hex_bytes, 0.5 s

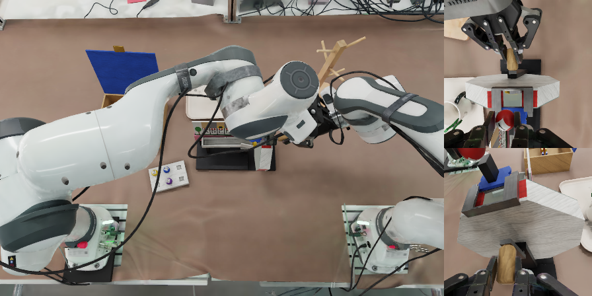R 209 841 325, -67 73 -12, 1 17 98, 23. L 122 726 312, 0 98 18, -1 18 -98, 25. Camera 1046, -1 95 32, 100 1 0

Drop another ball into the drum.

800800800800800800FF38138248C7800800800FFF
